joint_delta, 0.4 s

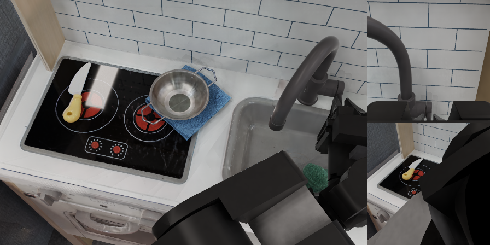R joints -48 145 77 73 -51 3, 477 -337 51, 100 4 5, 4 -100 2, 15. Camera 103 -165 597, 47 10 -88, 21 -98 0

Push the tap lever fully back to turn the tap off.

R500501500502499501485
